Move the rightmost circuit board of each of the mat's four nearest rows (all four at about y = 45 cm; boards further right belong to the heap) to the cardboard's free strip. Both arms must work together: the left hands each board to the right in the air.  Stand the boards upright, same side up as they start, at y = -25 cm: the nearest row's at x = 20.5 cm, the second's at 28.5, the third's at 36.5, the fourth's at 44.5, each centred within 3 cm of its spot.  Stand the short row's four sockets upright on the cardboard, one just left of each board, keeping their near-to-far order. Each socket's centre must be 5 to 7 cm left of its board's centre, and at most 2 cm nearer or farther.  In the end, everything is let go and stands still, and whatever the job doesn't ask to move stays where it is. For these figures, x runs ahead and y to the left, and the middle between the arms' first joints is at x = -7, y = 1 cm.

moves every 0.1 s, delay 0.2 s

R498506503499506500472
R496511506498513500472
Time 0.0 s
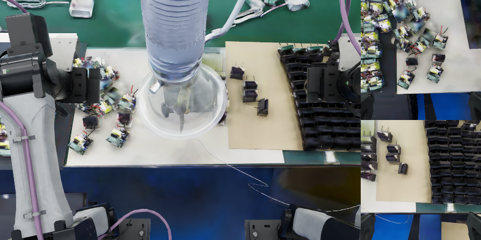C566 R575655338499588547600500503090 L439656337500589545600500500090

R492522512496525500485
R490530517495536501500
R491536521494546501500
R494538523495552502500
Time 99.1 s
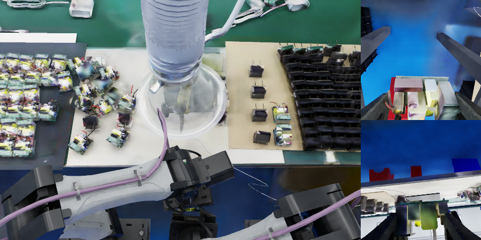C566 R503705286494573568402482510044 L502705291517599503596483523061

R636519518467550486490 L387505491484455524500
R588503513476543502490 L425494502489463509500
R559500515482537512490 L446489516496467499500
R547502520487530510490 L452490525498474495500
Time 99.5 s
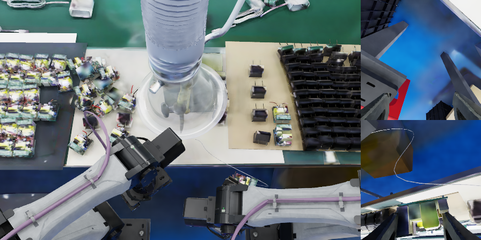C566 R539708295528586542418499557043 L473705293498600499575502566060

R539503526489525509490 L455490530499480493500
R527503532493520508490 L456489540500486490500
R517501541498517508490 L456487551503489489500
R507498558504515506490 L454487561506492488500
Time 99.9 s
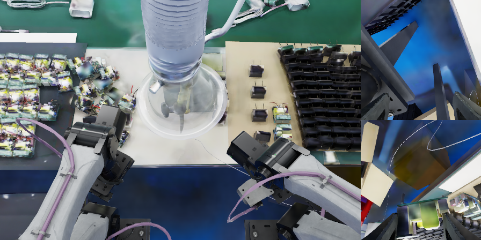C566 R561705302537592516451505587043 L453704298499600491543509590060

R504498570508516504490 L452488567509494488500
R502499583510515501490 L451488570511495489500
R504501591511514498490 L449489571511495489500
R502503597512511497490 L449490570510494490500
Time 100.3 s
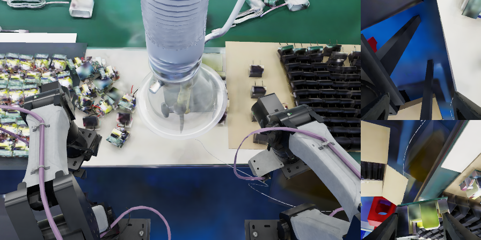C566 R568703314540592502469511595043 L436703310510598483528513595060

R501505599512508496490 L448490568509493490500
R499506598512505496490 L451492563508492490500
R498507597511503495490 L455493559507492490500
R498509593510502495490 L460500556507492491500
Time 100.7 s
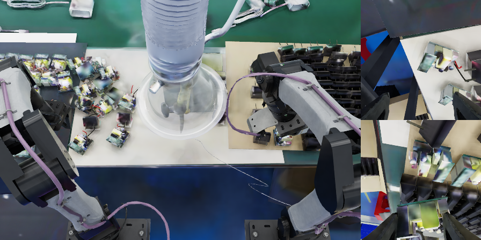C566 R570702343546589501480509597043 L415703331520597487520509598060

R498510588508502495490 L463507556506492491500
R499511578506502496490 L470512550506493492500
R500512570505502496490 L474515544505493493500
R499519561503502497490 L483512531505494495500
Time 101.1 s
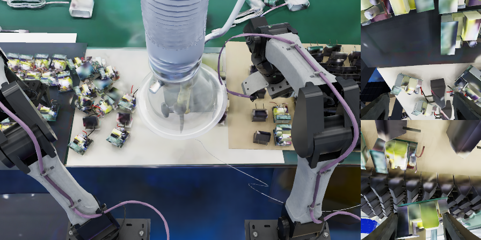C566 R569702367551586506480505598043 L403706344526596489515508599060

R498527556502501497490 L487510522506495496500
R496533542 L491508514506495497500
R496535531 L491508513507495497500
R497527518 L492506514507496498500
